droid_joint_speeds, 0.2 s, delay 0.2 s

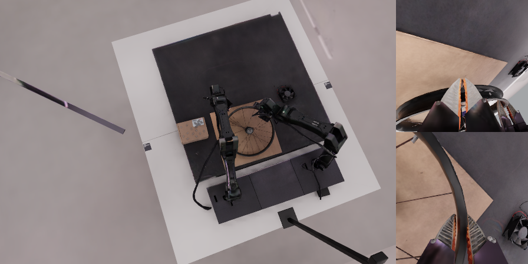R joints 36 116 86 -40 12 -12, 412 -66 105, 40 1 -92, 60 -75 26, 14. L joints -8 152 146 -80 30 -31, 498 119 84, -5 -50 -87, 37 -81 45, 5. Camera 196 416 1303, 18 -6 -98, -33 -94 0

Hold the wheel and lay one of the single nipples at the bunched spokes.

[0.00, 0.00, 0.00, 0.00, 0.00, 0.00, 0.90, 0.00, 0.05, -0.07, 0.05, 0.01, 0.00, 1.00]
